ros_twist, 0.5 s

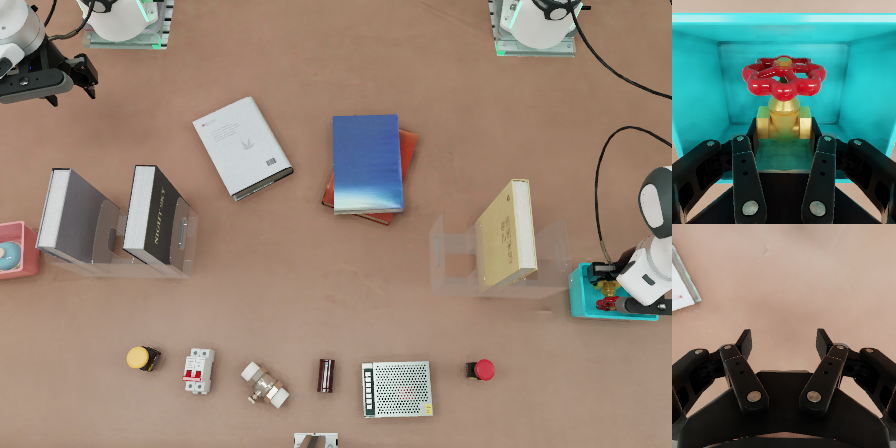R 344 -485 210, 0 0 -100, 24 -97 0, 70. L 648 597 33, -2 -1 -100, -4 -100 1, 49. Camera 868 37 1045, -31 -1 -95, -2 100 0

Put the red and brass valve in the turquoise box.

right_twist: {linear: {x: 0.000, y: 0.000, z: 0.000}, angular: {x: 0.00, y: 0.00, z: 0.00}}
right_gripper: {position: 0.071}
left_twist: {linear: {x: 0.001, y: 0.000, z: 0.000}, angular: {x: 0.00, y: 0.00, z: 0.00}}
left_gripper: {position: 0.009}
